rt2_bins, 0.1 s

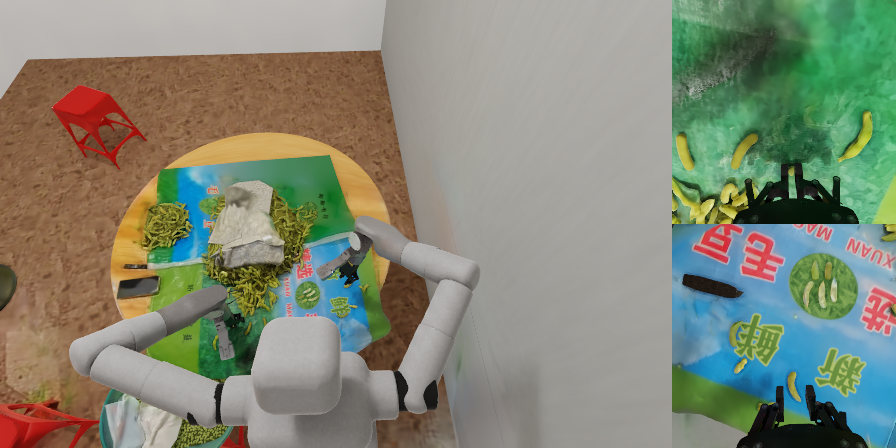R 415 -114 103, -13 23 -96, 87 50 0, 24. L 293 305 13, 0 0 -100, -25 97 0, 7. Camera -83 -47 1302, 52 -3 -85, -6 -100 0

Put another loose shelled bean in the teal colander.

0 128 128 128 128 128 128 166 129 128 130 128 127 128 240
